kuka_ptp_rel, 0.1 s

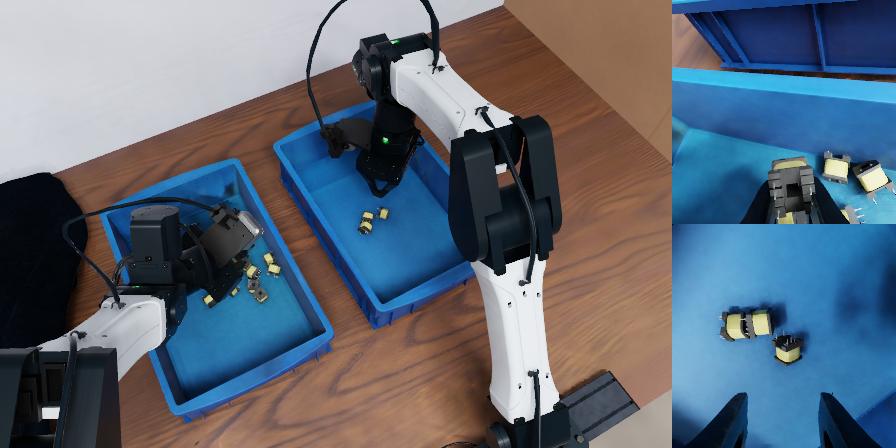R joints -7 129 112 -75 -4 -45, 429 -300 98, -1 7 -100, 61 -79 -6, 30. L joints -26 123 72 11 30 39, 440 -62 76, 38 -73 -57, -93 -28 -25, 14. Camera -16 12 834, 47 -24 -85, -46 -89 0

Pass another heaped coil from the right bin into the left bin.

R: PTP_REL {A1 0.17, A2 0.08, A3 -0.25, A4 0.30, A5 0.55, A6 -0.37}
R: GRIP(30.3)
L: PTP_REL {A1 -0.10, A2 0.35, A3 -0.10, A4 0.20, A5 -0.65, A6 0.03}
L: GRIP(8.9)
